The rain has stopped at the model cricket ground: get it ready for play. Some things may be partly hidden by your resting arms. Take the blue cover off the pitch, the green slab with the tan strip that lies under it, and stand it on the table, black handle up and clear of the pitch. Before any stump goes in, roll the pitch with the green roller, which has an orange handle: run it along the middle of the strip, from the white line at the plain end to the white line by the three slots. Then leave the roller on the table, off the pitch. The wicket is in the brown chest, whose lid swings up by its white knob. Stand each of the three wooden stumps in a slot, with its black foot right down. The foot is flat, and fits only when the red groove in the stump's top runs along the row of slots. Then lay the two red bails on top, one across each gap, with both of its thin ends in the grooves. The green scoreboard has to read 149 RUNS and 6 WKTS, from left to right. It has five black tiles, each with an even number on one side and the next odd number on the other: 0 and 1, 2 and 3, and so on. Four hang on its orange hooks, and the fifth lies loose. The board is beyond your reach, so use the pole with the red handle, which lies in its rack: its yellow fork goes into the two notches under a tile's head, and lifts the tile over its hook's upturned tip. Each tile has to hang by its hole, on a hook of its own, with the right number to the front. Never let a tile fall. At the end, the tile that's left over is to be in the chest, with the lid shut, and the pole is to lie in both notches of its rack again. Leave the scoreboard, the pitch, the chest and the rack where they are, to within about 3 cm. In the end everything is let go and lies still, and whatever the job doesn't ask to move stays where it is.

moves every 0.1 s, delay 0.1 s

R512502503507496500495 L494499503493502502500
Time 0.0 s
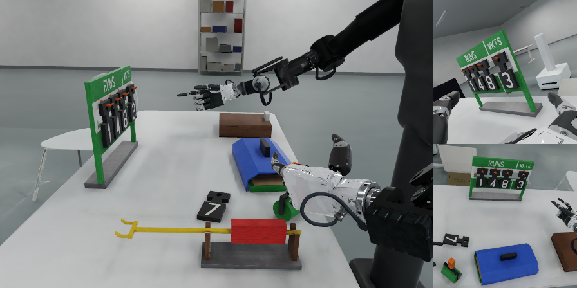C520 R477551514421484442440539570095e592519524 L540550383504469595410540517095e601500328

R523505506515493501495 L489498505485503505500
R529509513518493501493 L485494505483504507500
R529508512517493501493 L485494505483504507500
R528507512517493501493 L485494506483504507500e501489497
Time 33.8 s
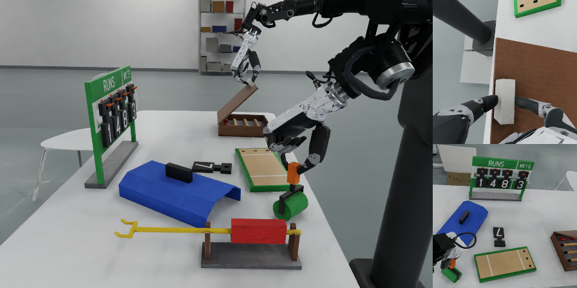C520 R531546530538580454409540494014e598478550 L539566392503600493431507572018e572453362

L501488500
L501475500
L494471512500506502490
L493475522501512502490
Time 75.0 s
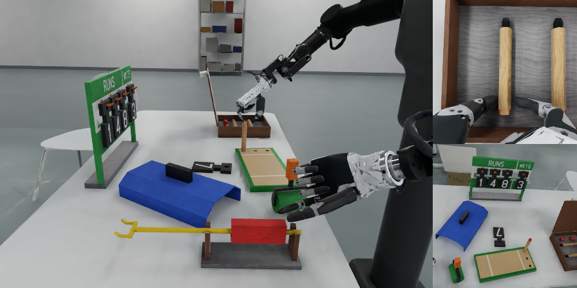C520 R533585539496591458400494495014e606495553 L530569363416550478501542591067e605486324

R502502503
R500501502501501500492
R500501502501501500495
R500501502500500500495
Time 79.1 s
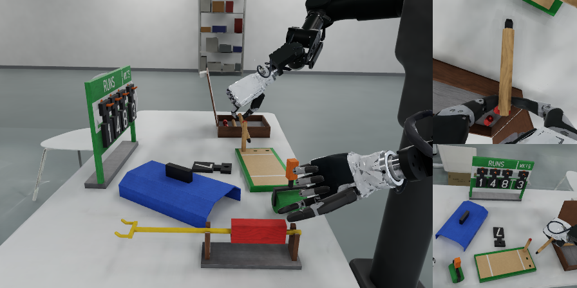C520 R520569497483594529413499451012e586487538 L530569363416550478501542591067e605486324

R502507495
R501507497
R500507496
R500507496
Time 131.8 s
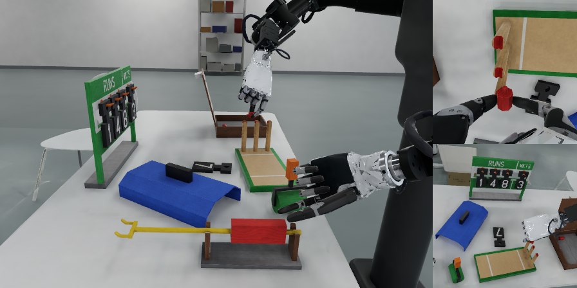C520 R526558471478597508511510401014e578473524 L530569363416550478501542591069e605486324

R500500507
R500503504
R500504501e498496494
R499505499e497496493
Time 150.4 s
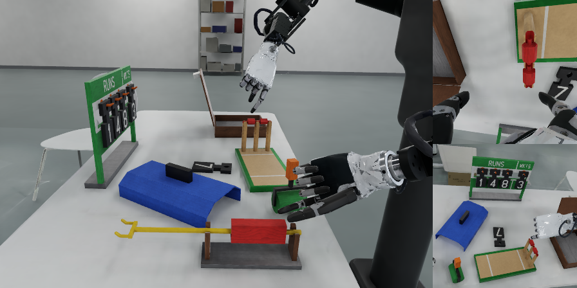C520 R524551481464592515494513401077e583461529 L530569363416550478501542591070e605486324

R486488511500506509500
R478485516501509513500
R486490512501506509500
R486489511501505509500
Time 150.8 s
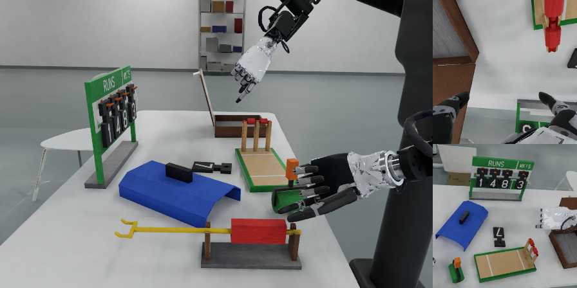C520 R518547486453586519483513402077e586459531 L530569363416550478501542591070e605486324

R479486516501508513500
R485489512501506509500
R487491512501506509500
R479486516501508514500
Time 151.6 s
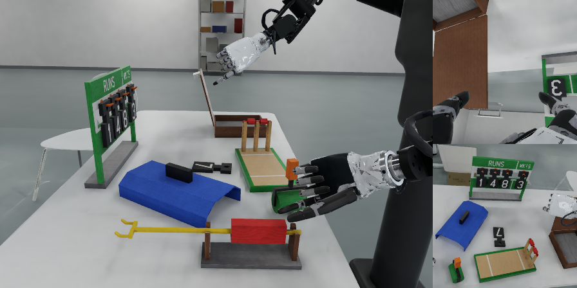C520 R503537497434567533461506408077e586459533 L530569363416550478501542591070e605486324

R492496506500504505500e497499494
R494496503500502504500e496498494
R491493504501502505500
R491494505501503505500
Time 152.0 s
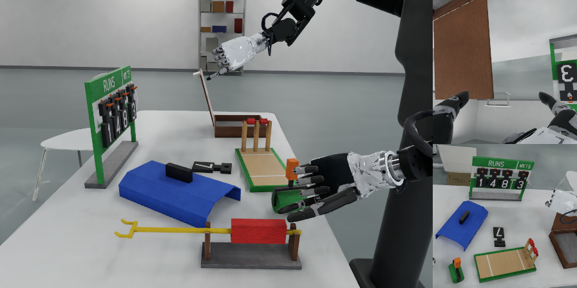C520 R499535500430562537456504410077e585460532 L530569363416550478501542591070e605486324

R494496504500503504500
R495497502500502503500
R495497503500502503500
R495497503500502503500
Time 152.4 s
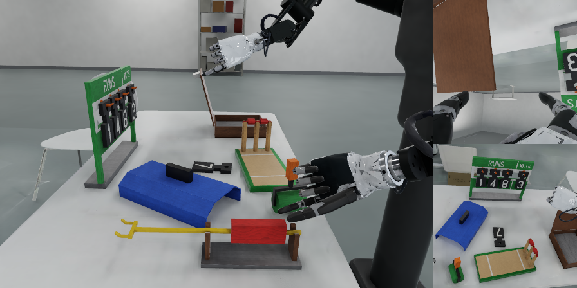C520 R497533502429558540452502412077e585461531 L530569363416550478501542591070e605486324

R495497503500502503500
R496498501
hold
hold
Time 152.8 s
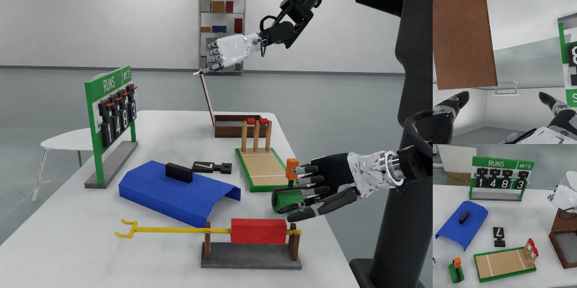C520 R495532503428556541451500413077e584461531 L530569363416550478501542591070e605486324

hold
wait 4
L489510498500500500489
L478521495500500500489
L481516499
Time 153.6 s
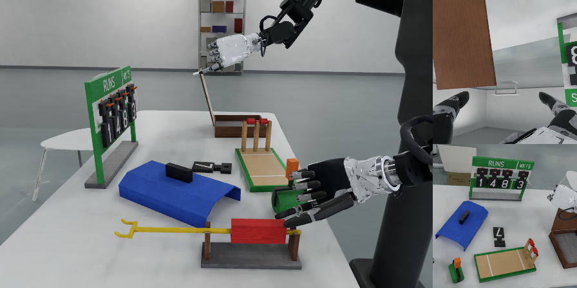C520 R495532503428556541451500413077e584461531 L525574361417550477501543590064e603489325

L486510502
L485509500e502520503
L489506500500500500460e505516501
L508514498500499496460
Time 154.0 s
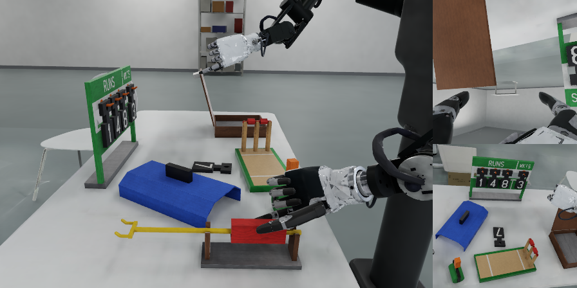C520 R495532503428556541451500413077e584461531 L519577361416550478501542591035e601495326

L504504500500500499468
L501501500500500500482
L501500500500500500483
L501500500500500500483
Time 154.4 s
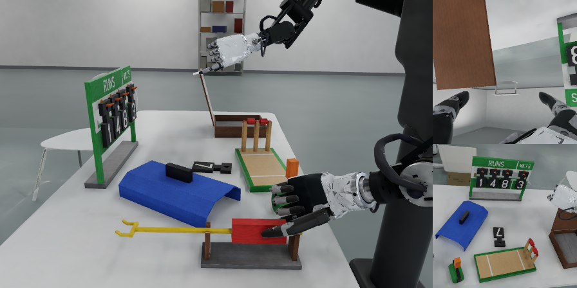C520 R495532503428556541451500413077e584461531 L520577361417550478501542591023e602495326

hold
L500494500
L500488500
L498471499
L498457499
L497470497e512484494
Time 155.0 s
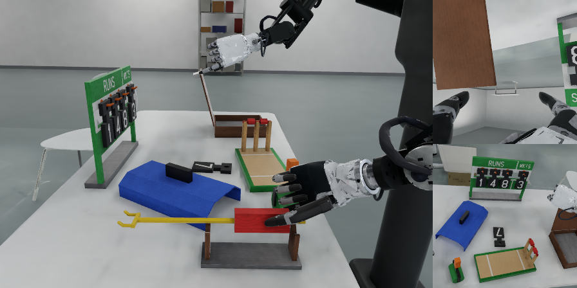C520 R495532503428556541451500413077e584461531 L520566362416550478501541591023e604491325

L503495495
L503503498
hold
hold
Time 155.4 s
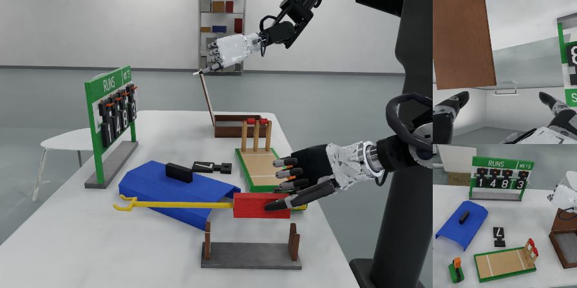C520 R495532503428556541451500413077e584461531 L520565361417551478501542591023e606489324

hold
L496492513
L494486526501501500490
L497488533
L501497520
L501498522501502499490
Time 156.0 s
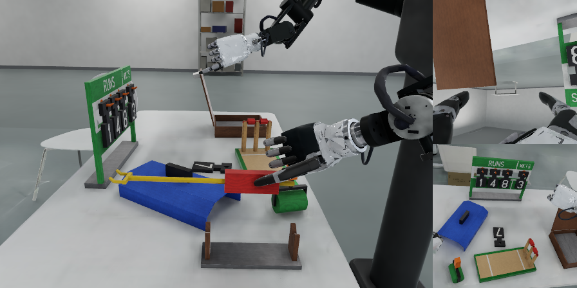C520 R495532503428556541451500413077e584461531 L517559370416550479502542591023e607493324

L496492529
L492485536502502501490
L497492524
L499496524
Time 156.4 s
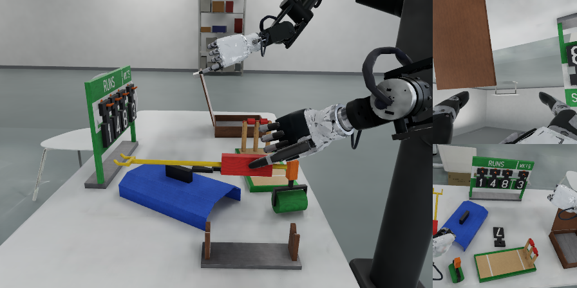C520 R495532503428556541451500413077e584461531 L515555381415550481504541591023e605498326

L497496531502501500490
L495491540503502502490e491529513
L496494525e498526511
L501502527503502499490
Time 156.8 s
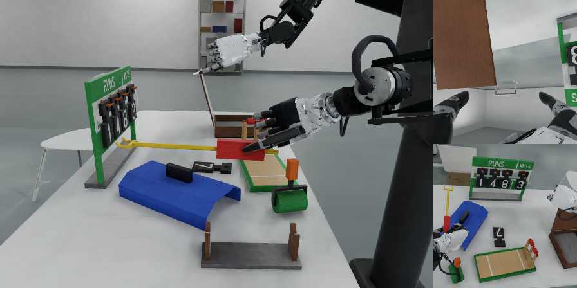C520 R495532503428556541451500413077e584461531 L514553392414549482504541591023e602506330

L500501533
L496496539502502501490
L497495528502502501490e494522516
L497496526e495523518
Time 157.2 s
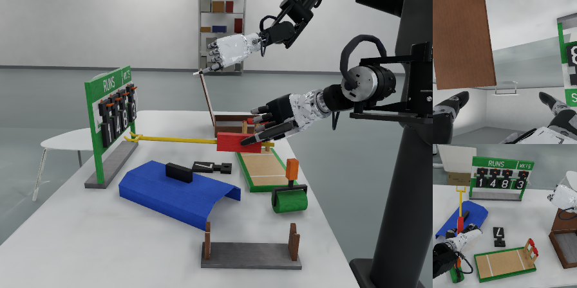C520 R495532503428556541451500413077e584461531 L512552403414548484506540591023e598513335

L500502534502502499490
L498498541503503501490
L497496525
L498496526
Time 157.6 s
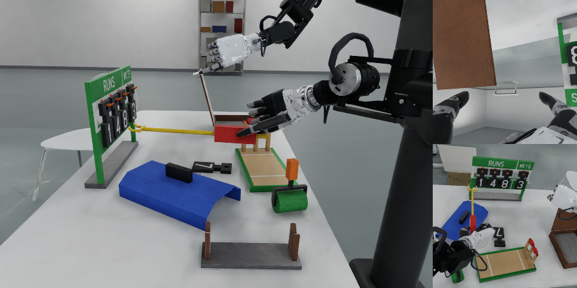C520 R495532503428556541451500413077e584461531 L512553415414549487508538592023e594520343

L496498531501501500490
L497495540502503501490
L497495526
L497496526
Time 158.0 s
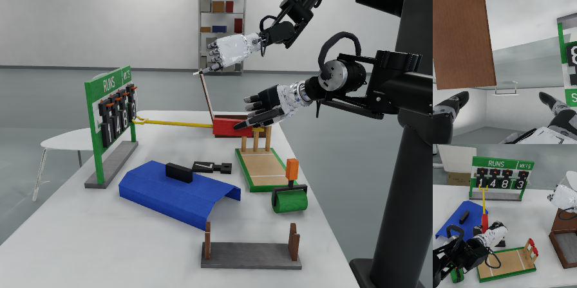C520 R495532503428556541451500413077e584461531 L511553426413549489510538592023e589523351

L496498532501501500490
L496496540502503501490
L497496526
L496497525
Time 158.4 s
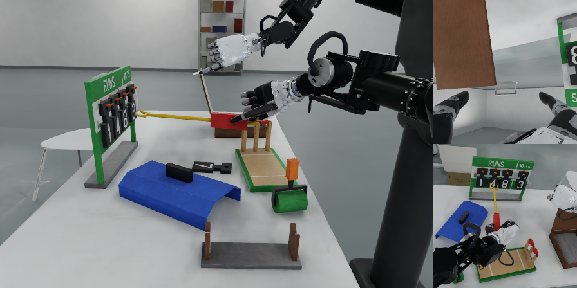C520 R495532503428556541451500413077e584461531 L509553438413548490511537592023e583526361

L493499532501501500490
L493498540502502500490
L496496526
L495497526502502501490e488494517
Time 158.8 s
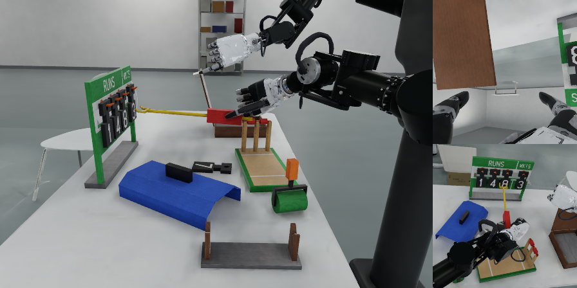C520 R495532503428556541451500413077e584461531 L507553450413549493512536592023e579525370

L491500531e486492524
L489497534501501502490
L495496526
L496498521501502500490
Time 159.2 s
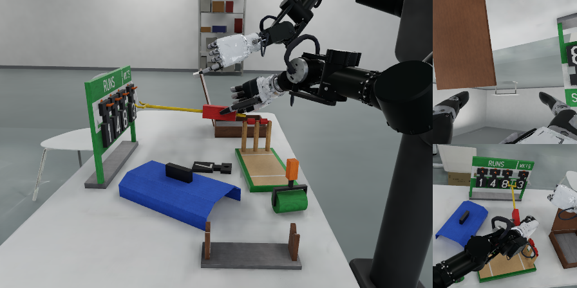C520 R495532503428556541451500413077e584461531 L504554459413548493513536593023e576524377

L495499520
L495498519
L497498517501501501490
L498498514
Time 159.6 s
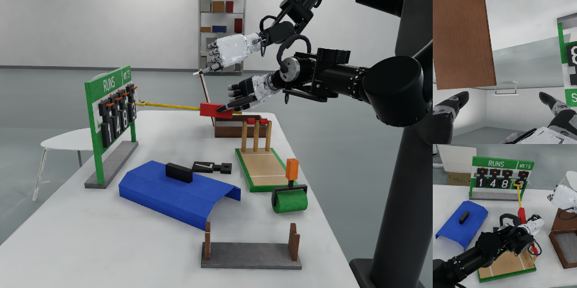C520 R495532503428556541451500413077e584461531 L501554465412548495514535593022e574523383

L498499511
L498498509
L498498508501501501490
L499498508
